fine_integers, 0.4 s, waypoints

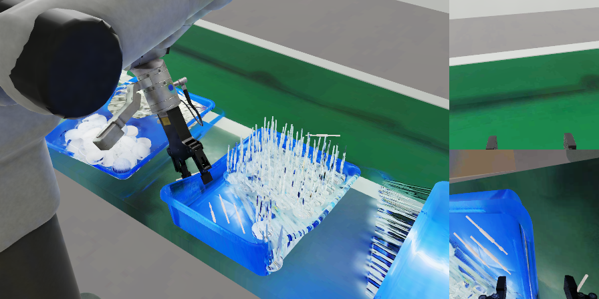R 315 -107 31, -8 -53 -84, 15 83 -53, 60. L 561 223 105, 94 -14 -32, -15 -99 -1, 70. Camera -206 -564 634, 63 47 -62, 60 -80 1
31476,-10706,3102,-2558,-29712,8627,6044,56109,22309,10496,24782,-1880,17882,7000

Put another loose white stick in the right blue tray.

31458,-9660,4548,-3154,-29800,7987,5022,56110,22309,10496,24782,-1880,17882,7000
